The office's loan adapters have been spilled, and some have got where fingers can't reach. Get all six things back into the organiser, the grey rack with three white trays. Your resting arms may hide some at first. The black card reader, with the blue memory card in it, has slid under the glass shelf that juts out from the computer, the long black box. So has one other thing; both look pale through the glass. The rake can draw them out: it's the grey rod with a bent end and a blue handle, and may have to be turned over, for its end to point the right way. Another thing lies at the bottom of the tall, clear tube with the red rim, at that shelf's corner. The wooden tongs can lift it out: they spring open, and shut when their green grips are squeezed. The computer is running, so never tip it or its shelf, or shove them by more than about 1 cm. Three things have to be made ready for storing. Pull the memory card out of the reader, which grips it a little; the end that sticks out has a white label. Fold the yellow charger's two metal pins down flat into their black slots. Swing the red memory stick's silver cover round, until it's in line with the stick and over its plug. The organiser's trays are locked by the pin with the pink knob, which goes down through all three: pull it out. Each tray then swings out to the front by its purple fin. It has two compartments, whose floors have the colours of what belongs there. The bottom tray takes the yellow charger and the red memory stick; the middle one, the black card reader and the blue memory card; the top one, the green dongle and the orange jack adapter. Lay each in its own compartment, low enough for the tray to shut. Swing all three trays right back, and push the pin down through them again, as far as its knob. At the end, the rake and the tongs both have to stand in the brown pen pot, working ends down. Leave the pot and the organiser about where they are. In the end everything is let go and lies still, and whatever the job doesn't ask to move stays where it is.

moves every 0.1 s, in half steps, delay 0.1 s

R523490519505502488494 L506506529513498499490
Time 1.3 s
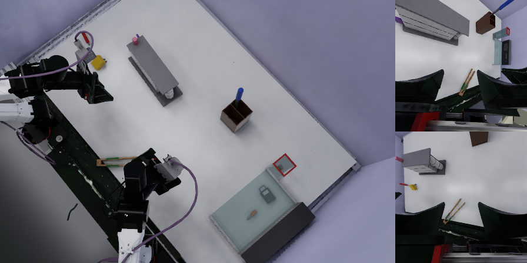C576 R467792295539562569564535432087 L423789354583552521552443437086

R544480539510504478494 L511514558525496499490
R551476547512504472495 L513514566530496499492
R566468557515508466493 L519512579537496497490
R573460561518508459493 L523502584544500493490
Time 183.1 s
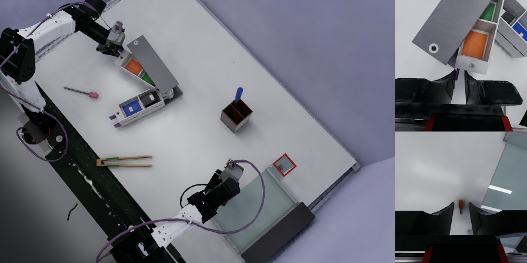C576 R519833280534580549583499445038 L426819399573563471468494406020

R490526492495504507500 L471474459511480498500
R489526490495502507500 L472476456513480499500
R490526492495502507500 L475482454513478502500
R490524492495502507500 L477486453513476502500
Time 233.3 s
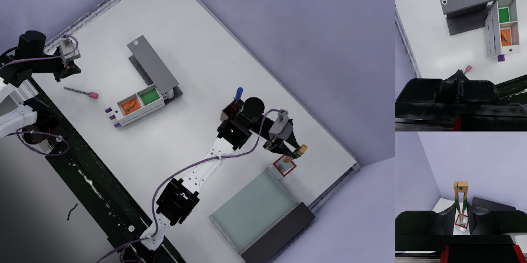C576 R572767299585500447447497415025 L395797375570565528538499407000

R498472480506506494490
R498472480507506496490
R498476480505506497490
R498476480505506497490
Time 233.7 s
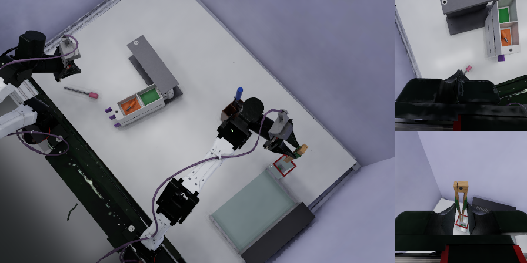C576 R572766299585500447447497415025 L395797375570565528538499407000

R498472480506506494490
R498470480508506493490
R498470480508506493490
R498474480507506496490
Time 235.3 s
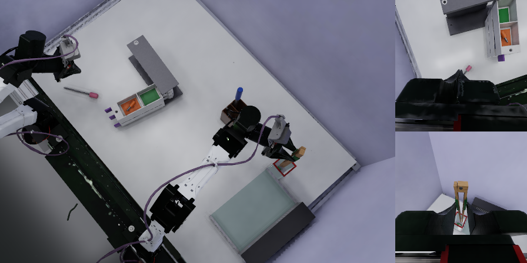C576 R572770297592503461462491408025 L395797375570565528538499407000

R505442501516446488490
R505448504515444489490
R504452507515444489490
R501450506515442489490
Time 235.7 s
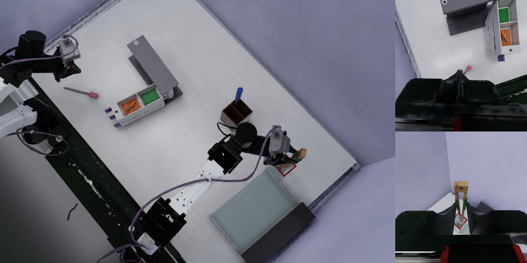C576 R572768296599504485486493401025 L395797375570565528538499407000

R501444509516442488490
R498440508516442488490
R495440512516440488490
R494442513516440488490
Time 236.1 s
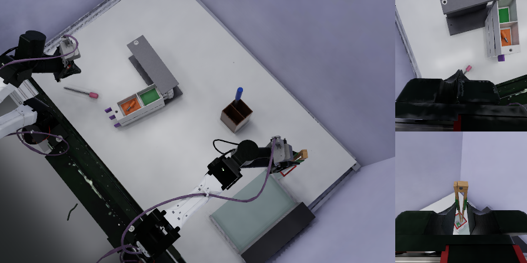C576 R573769296599507511511494401025 L395797375570565528538499407000

R490444515515440489490
R488444514515440489490
R486450515514444487490
R482456513514446487490
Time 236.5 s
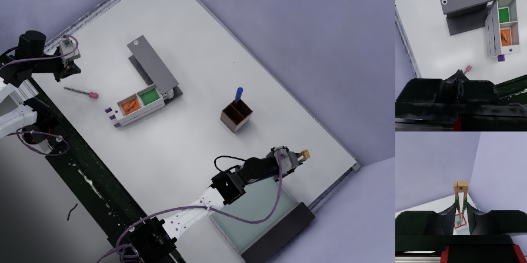C576 R574769296592508539539497408025 L395797375570565528538499407000

R482460513514456487490
R482458513512462486490
R484450512514472485490
R486450508514476485490
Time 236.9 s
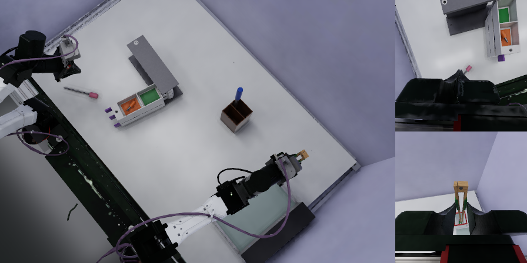C576 R573773297584510554554499416025 L395797375570565528538499407000

R490452503514478485490
R495456499514482485490
R496454498512488486490
R497454499512492486490
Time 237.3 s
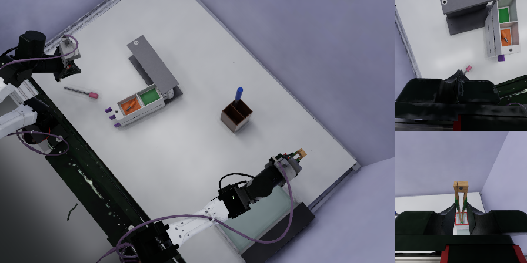C576 R572773298578508562562500422025 L395797375570565528538499407000

R497452499511496487490
R498454497511498487490
R500456496509500488490
R501456495509500488490
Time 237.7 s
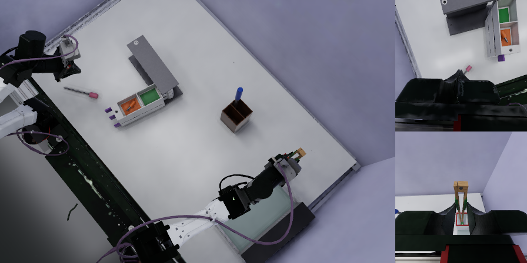C576 R571773298577507564564500423025 L395797375570565528538499407000

R501456495509500488490
R501456495509500488490
R500456493509500488490
R500456493509502488490
R500456493509502488490
R502456492509502488490
R502456492509502488490
R502456492509502488490
R502456492509502488490
R502456492509502488490
R500460493510502489490
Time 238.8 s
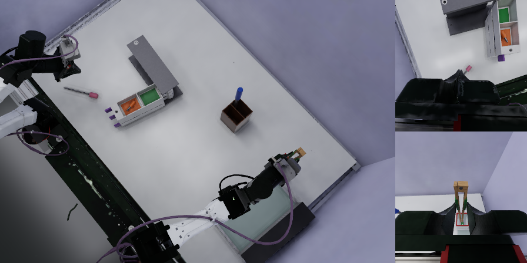C576 R571772299576506564564500424025 L395797375570565528538499407000

R500466493508500490490
R497474495506500494490
R495478496
R495482499
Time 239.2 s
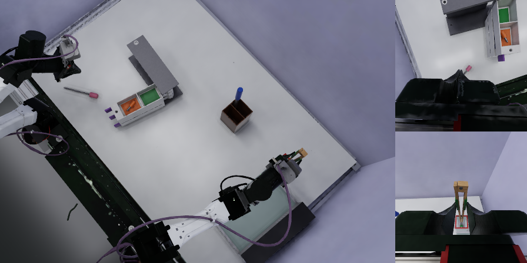C576 R572770298577502564564500423025 L395797375570565528538499407000

R495482499
R495482499
R495482499
R495482499
R495482499
R495484499
R495486499
R495486499
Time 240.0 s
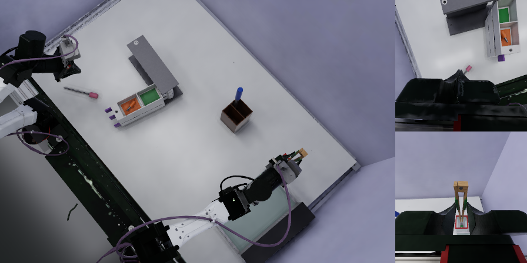C576 R572769298577501564564501423025 L395797375570565528538499407000

R496488498
R497488499
R497490499
R497490499
R497488499
R497490499
R497490499
R497490499
R497488499
R497488499
R497490499
R497490499
R497490499
R497490499
R497490499
R497490499
R497494499
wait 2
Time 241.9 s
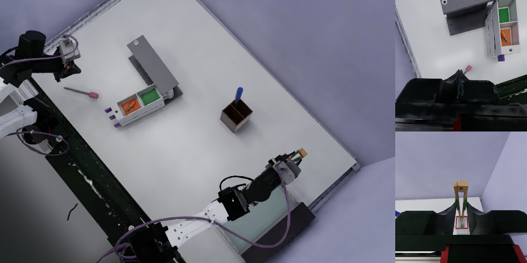C576 R571767298577500564564500423025 L395797375570565528538499407000

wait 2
R500516500
R499532498
R499556498
R501572497
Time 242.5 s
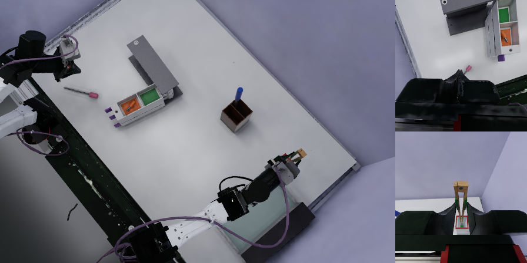C576 R571769298577500564564500423025 L395797375570565528538499407000

R504582500
R508590502
R512576505
R513582506
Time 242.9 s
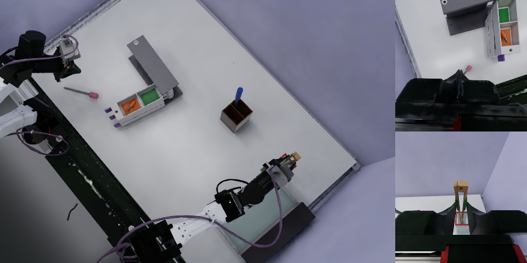C576 R570778297577499564564500423025 L395797375570565528538499407000

R512574505
R511572503
R509566504
R509562504
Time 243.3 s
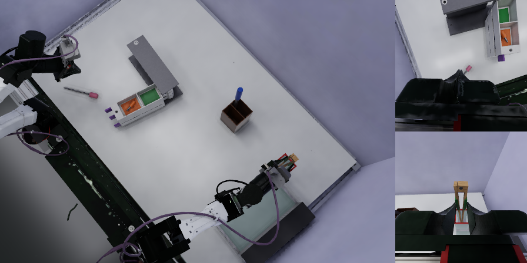C576 R570786297577498564564500423025 L395797375570565528538499407000

R508556502
R508554502
R508560502497500506490
R508560502497500506490
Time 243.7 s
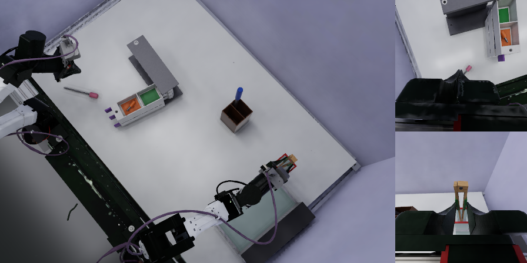C576 R570788297577497564564500423025 L395797375570565528538499407000

R508560502497500506490
R507556500497500506490
R505554501495502507490
R505554501495502507490
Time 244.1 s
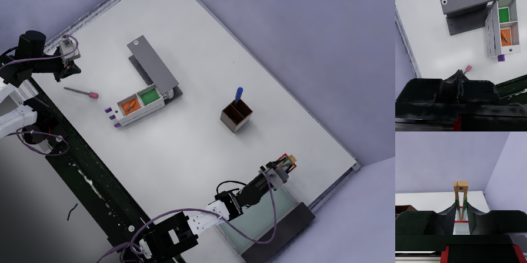C576 R570791297576497564564500424025 L395797375570565528538499407000

R505550501495502507490
R505550501495502507490
R505550501495500507490
R505546501495500507490
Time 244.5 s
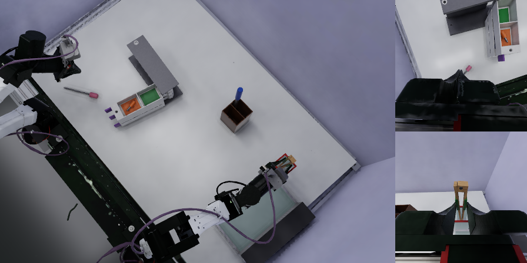C576 R570792297576496564564500424025 L395797375570565528538499407000

R505548501496502509490
R505548501496502509490
R505548501494502510490
R505548501494502510490
R505548501494502510490
R505548501494500510490
R505548501494500510490
R505548501494502510490
R505548501494502510490
R507548500494502510490
R505548501494502510490
R505548501494500510490
R505548501494502510490
R505548501494502510490
R507548500494502510490
R505548501494502510490
R505548501494500510490
R505548501494502510490
R505548501494502510490
R507548500494502510490
R505548501494502510490
R505548501494500510490
R505548501494502510490
R505548501494502510490
R507548500494502510490
R505548501494500510490
R505548501494500510490
R505548501494502510490
R507548500494502510490
R507548500494502510490
R507548500494502510490
R505548501494502510490
R507548500494502510490
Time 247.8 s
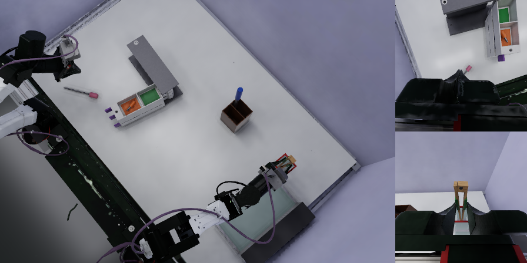C576 R570792297576496564564500424025 L395797375570565528538499407000

R505542501495500507490
R503534501497500506490
R503530501496500505490
R504530500496502505490
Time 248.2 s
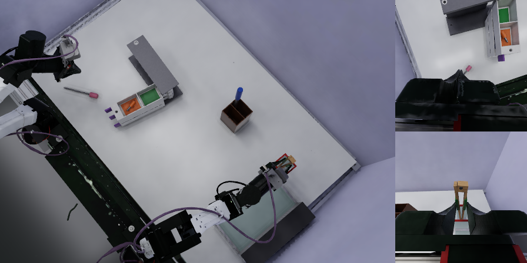C576 R571794297576497564564500424025 L395797375570565528538499407000

R504530500497502506490
R504530500497502506490
R504530500497500506490
R503528501496500505490
R503530501496500505490
R504530500497502506490
R504530500497502506490
R504530500497502506490
R503530501496500505490
R503530501496500505490
R503526501496500505490
R502520499
R502516499
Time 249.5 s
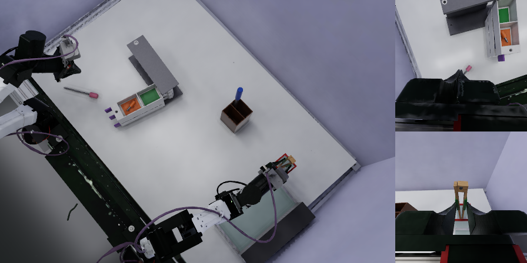C576 R571795297576499564564500424025 L395797375570565528538499407000

R502516499
R502516499
R502516499
R502516499
R502516499
R502516499
R502512499
R500508500
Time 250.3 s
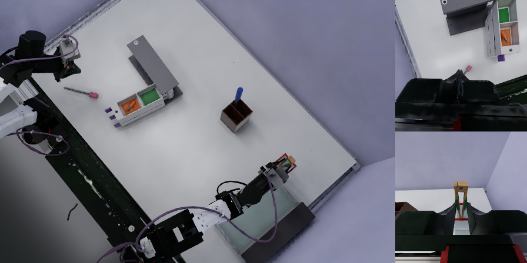C576 R571797297576500564564501424025 L395797375570565528538499407000

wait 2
R501504497
R501504495
R501504495500500500514
R501504495
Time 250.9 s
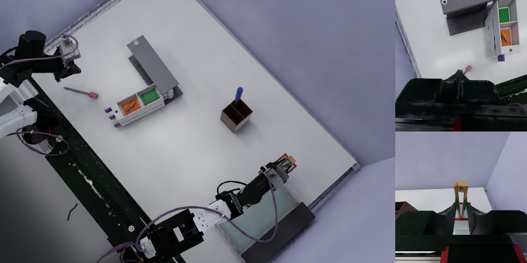C576 R571797297577500564564501423025 L395797375570565528538499407000

R501504497
R500502500500500500489
R500502500500500500488
R500500500500500500491
